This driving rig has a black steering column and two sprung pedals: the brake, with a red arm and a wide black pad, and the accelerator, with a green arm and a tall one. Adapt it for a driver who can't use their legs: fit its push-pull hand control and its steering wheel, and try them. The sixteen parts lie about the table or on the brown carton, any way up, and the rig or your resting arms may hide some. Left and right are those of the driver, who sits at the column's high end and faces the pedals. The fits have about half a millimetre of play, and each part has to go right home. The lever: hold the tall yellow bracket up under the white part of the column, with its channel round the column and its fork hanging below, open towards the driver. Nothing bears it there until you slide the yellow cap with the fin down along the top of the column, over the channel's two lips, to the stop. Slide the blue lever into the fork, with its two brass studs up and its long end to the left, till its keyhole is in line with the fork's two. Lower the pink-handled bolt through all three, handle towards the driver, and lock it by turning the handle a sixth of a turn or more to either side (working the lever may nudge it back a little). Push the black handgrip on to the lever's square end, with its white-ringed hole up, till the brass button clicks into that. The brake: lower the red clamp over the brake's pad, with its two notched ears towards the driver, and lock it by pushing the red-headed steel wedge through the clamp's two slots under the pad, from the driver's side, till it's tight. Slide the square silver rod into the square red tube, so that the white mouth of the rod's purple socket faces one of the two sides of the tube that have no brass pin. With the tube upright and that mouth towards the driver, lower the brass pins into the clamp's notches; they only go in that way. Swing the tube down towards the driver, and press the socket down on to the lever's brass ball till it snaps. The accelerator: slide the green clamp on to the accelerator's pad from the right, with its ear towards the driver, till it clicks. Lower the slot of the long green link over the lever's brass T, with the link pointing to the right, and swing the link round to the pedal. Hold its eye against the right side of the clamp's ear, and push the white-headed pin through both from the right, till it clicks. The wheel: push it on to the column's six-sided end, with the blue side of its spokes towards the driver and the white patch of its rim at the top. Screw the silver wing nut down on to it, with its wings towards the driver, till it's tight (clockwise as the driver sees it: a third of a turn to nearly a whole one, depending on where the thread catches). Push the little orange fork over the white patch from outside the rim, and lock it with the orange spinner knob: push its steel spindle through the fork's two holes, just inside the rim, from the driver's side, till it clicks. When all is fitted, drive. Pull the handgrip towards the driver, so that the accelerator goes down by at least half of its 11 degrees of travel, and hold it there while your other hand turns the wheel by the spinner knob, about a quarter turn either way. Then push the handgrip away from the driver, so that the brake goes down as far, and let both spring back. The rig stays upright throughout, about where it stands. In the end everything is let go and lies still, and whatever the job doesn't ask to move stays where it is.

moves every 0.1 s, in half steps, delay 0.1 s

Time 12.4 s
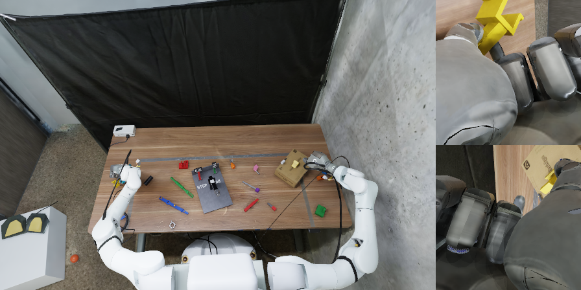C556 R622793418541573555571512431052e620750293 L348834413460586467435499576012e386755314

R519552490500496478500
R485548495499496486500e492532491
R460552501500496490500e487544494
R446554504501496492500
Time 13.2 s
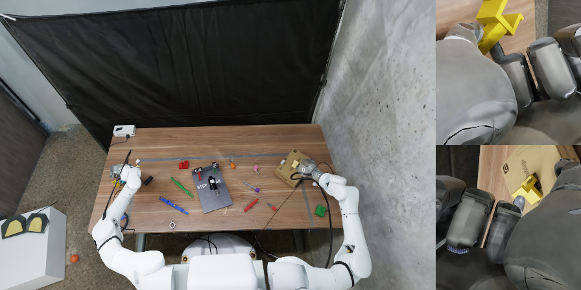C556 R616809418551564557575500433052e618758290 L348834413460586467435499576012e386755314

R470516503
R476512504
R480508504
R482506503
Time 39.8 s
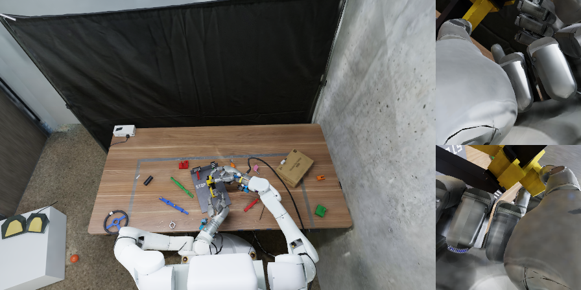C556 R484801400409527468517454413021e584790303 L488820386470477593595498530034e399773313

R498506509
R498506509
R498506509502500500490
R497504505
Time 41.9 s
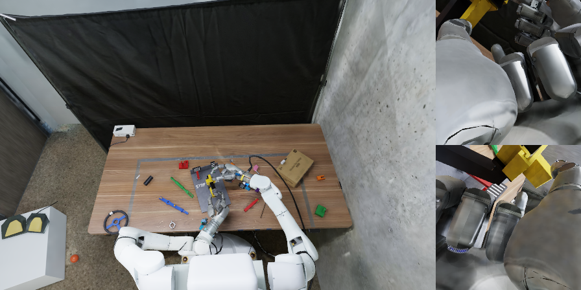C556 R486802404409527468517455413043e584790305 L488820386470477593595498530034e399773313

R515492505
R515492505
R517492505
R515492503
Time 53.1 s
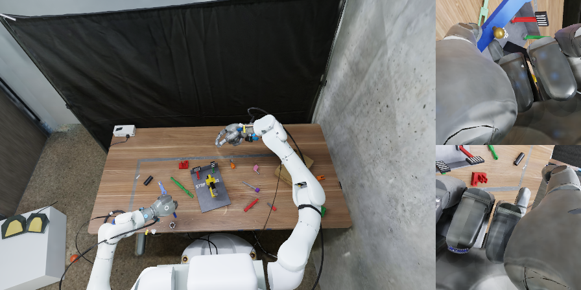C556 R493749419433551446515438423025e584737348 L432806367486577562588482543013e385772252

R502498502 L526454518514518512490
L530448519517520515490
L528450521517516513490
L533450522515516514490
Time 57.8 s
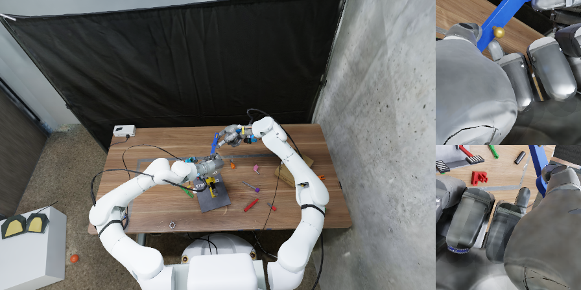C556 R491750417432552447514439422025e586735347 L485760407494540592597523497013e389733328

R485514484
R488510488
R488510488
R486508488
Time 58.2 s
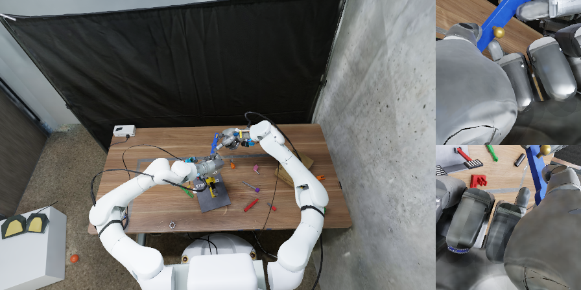C556 R489752415432552448514439422025e586738346 L485760407494540592597523497013e389733328

R486508488
R486508488
R490506492
R493504495
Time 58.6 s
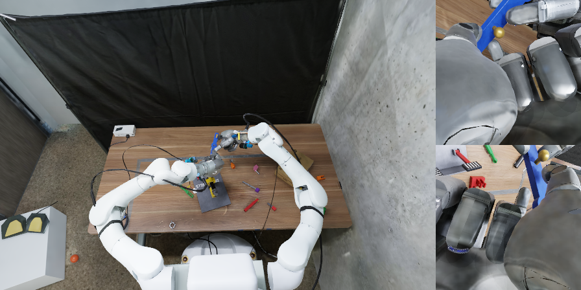C556 R487754413432552447514439422025e586739346 L485760407494540592597523497013e389733328

R495502497
R497500496
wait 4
R498500500500500500474
R498500500500500500474
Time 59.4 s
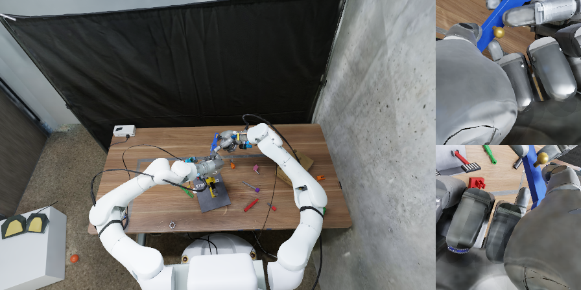C556 R486754413432551447514439422015e586739346 L485760407494540592597523497013e389733328

hold
hold
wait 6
L500500500500500500522
L500500500500500500522
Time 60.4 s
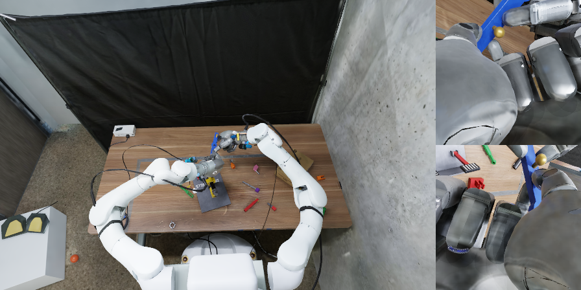C556 R486754413432551447514439422005e586739346 L485760407494540592597523497014e389733328

L500500500500500500516
hold
L501496492
L501492482
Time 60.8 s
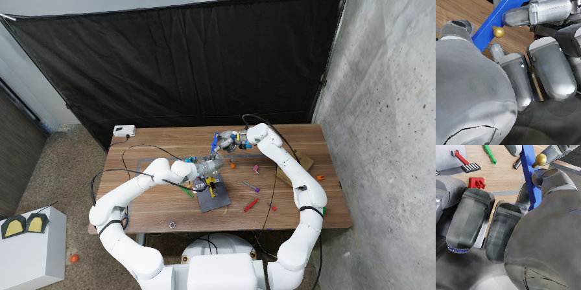C556 R486754413432552447514439422005e586739346 L485760407493540591597523497029e389733328

L503488473e488478492
L503486471e488476490
L500490480
L501494482
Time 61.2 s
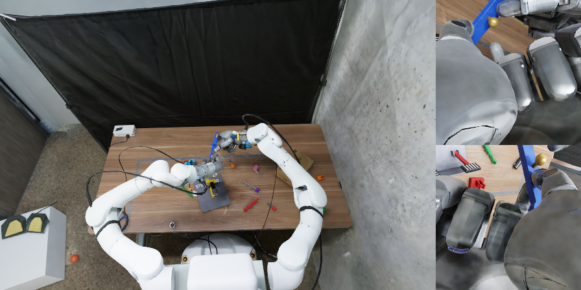C556 R486754413432552447514439422005e586739346 L485758402494540592597522497030e387730327

L501496484
L501496484
L499494486
L501494484
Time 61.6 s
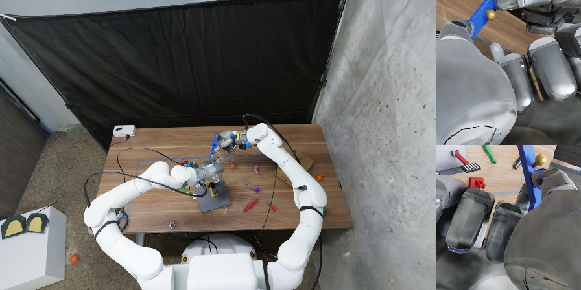C556 R486754413432552447514439422005e586739346 L485757399493540591597523497030e387729326

L501494486
L502496489
L501498494
hold
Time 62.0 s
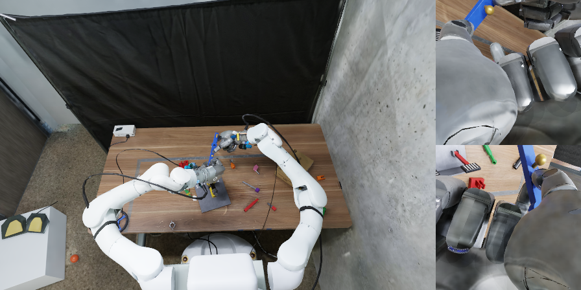C556 R486754413432552447514439422005e586739346 L486756397493540591597523497030e386728326

hold
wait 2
L489498504492494487500
L477498510483490475500
L467500520478486469500
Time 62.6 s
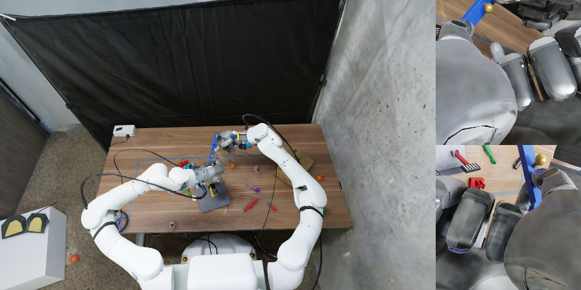C556 R486754413432552447514439422005e586739346 L485755396495543590598517498030e385728324

L467502520476486470500
L467502518476488470500
L467502518478488469500
L465504519478486469500
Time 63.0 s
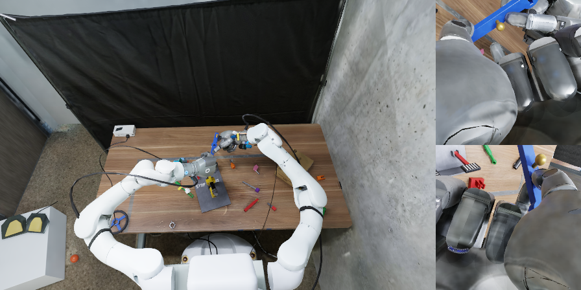C556 R486754413432552447514439422005e586739346 L480754399499558582600496504030e380730317

L467504518476486470500
L467504518477486472500
L467504518478488471500
L467504518478488469500
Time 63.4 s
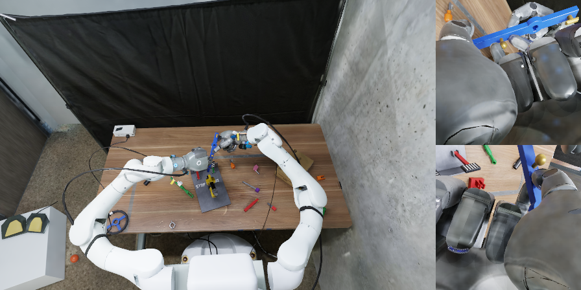C556 R486754413432552447514439422005e586739346 L475754402507569572596476514030e377731311

L465506519476486470500
L465506519476486470500e497522484
L467504518478488469500e497524486
L469506518478488469500
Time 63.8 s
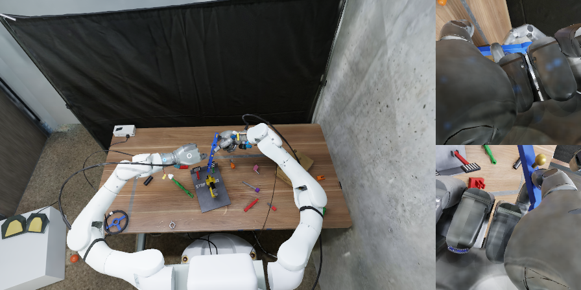C556 R486754413432552447514439422005e586739346 L469753405517577562587459526030e376733307

L468508516476488470500
L467506518476486470500
L467508518477486472500
R504472489492508503498e510484498 L472512515479490475500
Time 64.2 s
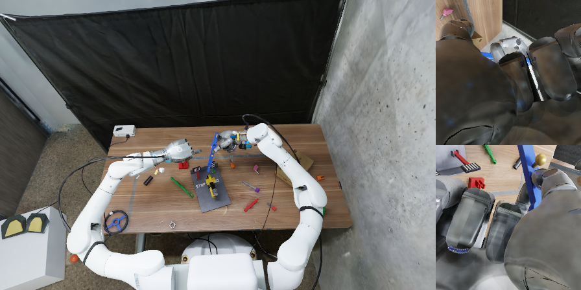C556 R486754413432552447514439422005e586739346 L464752408530580552574447540030e375736305

R508446476487516504498e514476497 L476512513484492479500e503524495
R516428475487518504498 L479510510484492481500e503526495
R509448484492510503498 L487508504490494488500
R509452482491514506498 L485506507489494486500
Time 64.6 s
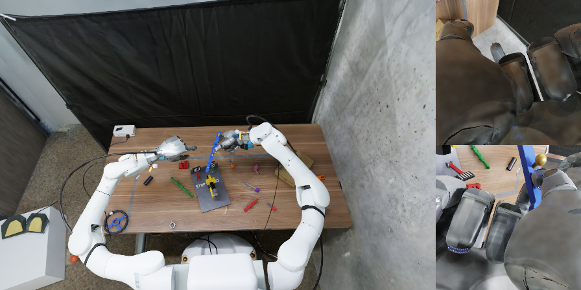C556 R488745409426545449509433427005e588735346 L460753410539581545564441550030e375739304

R509446470483520507498 L481502510484494481500
R509444470485518507498e543430482 L478506512484492481500
R522452474483526505498e554424474 L478510512484492479500
R529456468479532506498e555438466 L476510511479490473500e503526493
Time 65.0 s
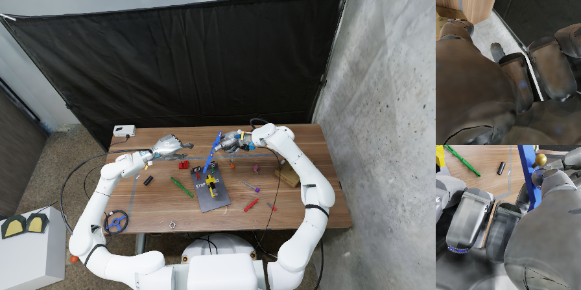C556 R488736402420536452506426433005e591730345 L457751412548579540554438558030e375741303

R529486458473536507498e563466454 L468512516477488472500e504528491
R532510453469540508498e574478438 L470510516476488470500
R533544449467540508498e580494424 L481510510487492482500
R533570449467540506498e578508417 L492512503495496495500
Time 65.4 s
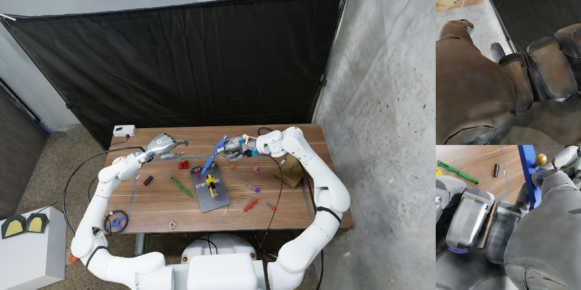C556 R490732395410524464500417444005e601724338 L453751414560573533537438569030e376744302

R524568467476526502498 L498508500
R514566467480518504498 L500504500
R514560463479522506498
R512556467484516503498 Le504516501
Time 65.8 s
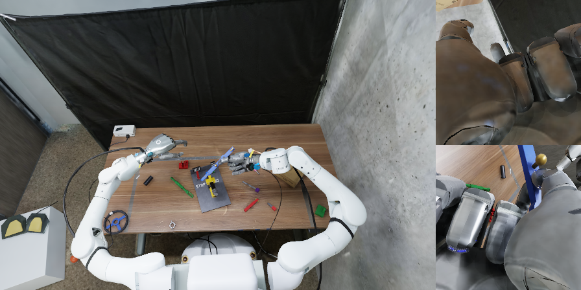C556 R494743388403515479495409459005e611725326 L452752414560573532536439571030e376745302

R509558472486514503498 Le506516501
R509566472485516505498
R512578465482516503498
R510580468484514503498
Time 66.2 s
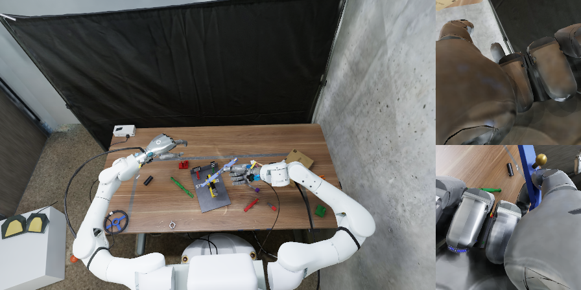C556 R497753383401510489494405469005e617728316 L452752414561573532536439571030e376746302

R507580472487512504498
R507584474487512504498
R504558479490506502498
R504558479490506502498
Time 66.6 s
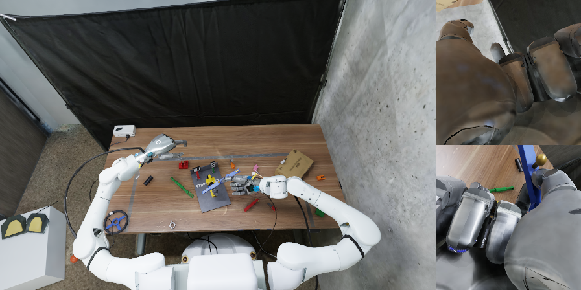C556 R498767379400506497494403477005e620730309 L452752414560573532536439571030e376747302

R505564483491510504498e504522479
R507582474486512503498e506526475 Le504512501
R504558479490506502498 Le504514501
R505558481492506501498
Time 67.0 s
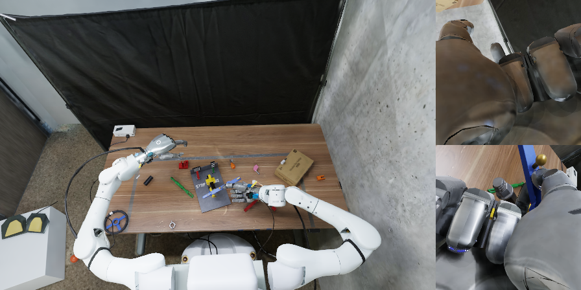C556 R499778376400504503495402483005e620733305 L452752414560573532536439571030e377747302

R506564487492508501498
R504582479488508502498
R503556481492504501498
R503556481492504503498
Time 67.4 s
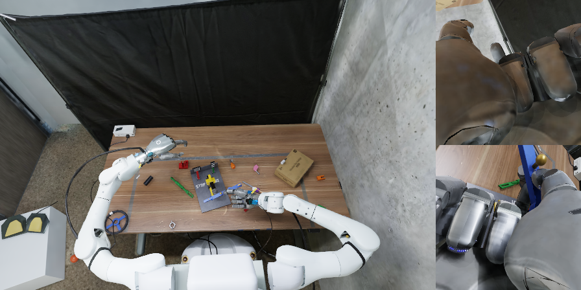C556 R500790374400504508495401488005e621736303 L452752414560573532536439571030e377748302

R503564483492508503498
R506584479488510502498
R503558481490506502498
R499558484490504502498
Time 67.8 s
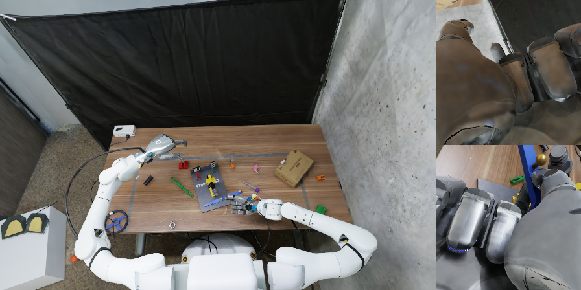C556 R501801372401502513497400492005e621740301 L452752414560573532536439571030e377748302

R498566488492506503498
R499580482491508504498e492552487
R499556482492506501498e494538487
R477546494494504501498
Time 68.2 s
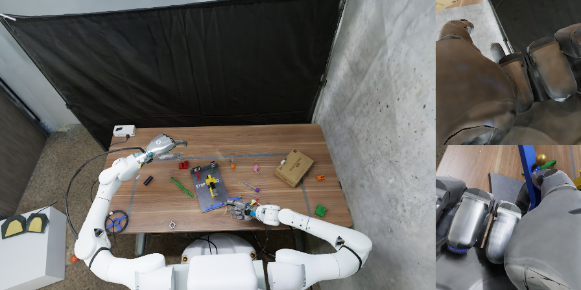C556 R500813370402501517498400497005e619747301 L452752414560573532536439571030e377748302

R455544508
R445546510496502503498
R464532505
R470522505 Le504510501
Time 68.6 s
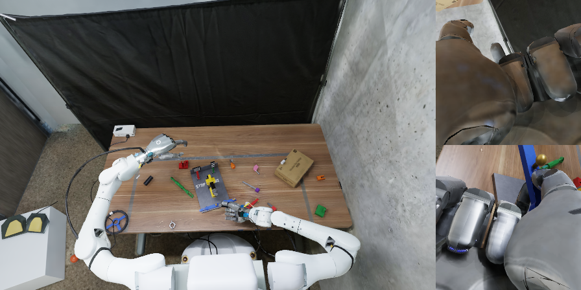C556 R493820371402500519499400499005e614758303 L452752414560573532536439571030e377748302

R469520508 Le504510501
R467516508
R473512507
R481510506e482528503
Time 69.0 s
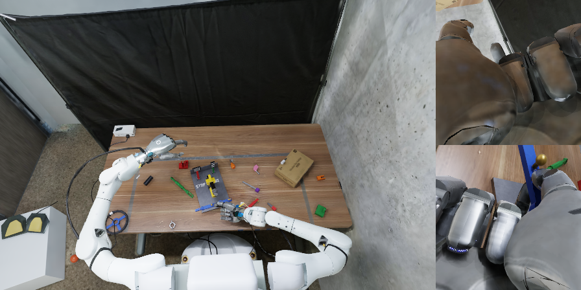C556 R487824373402500519499400499005e610764306 L452752414560573532536439571030e377749302

R483510505e484524501
R486510503
R486510503
R486510501
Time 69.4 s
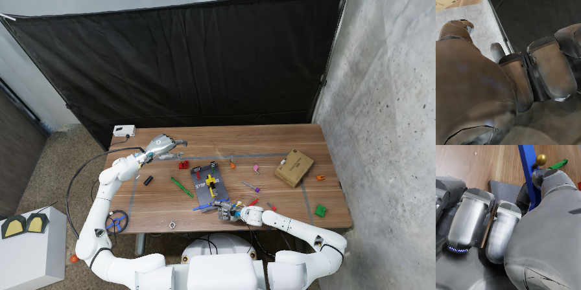C556 R484825374402500520500400499005e607768307 L452752414560573532536439571030e377749302

R486508501
R492506501
R496504501
hold
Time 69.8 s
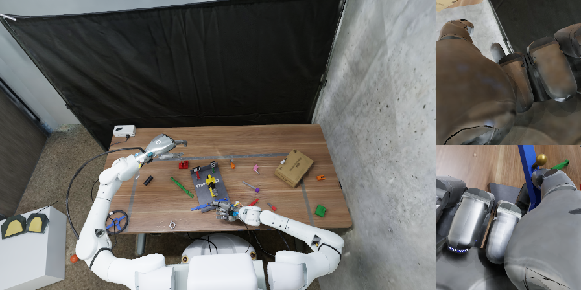C556 R482826374402500520500400499005e606770307 L452752414560573532536439571030e377750302

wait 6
R499500506
R496500513
R497500515498500498498
R496500513
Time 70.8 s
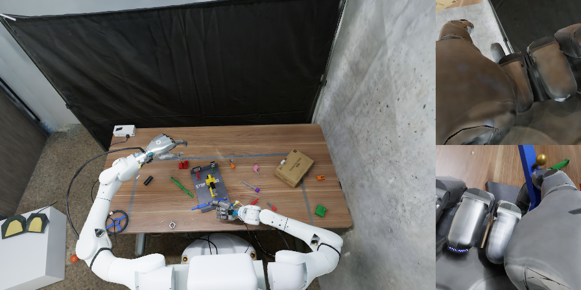C556 R481826376402501519499400499005e605770308 L452752414560573532536439571030e377750302

R495498515
R495500515498498500498
R498500509
R501498504
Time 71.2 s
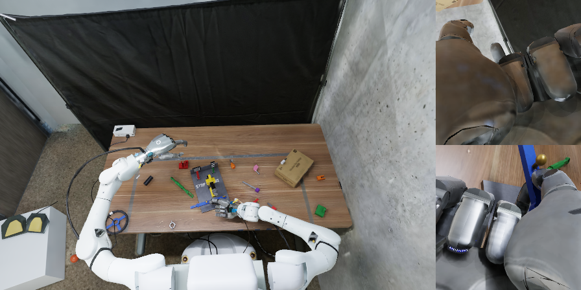C556 R481827378402502518498400501005e603771310 L452752414560573532536439571030e377750302

hold
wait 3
R498498500498500500498
R498500502
R499500506
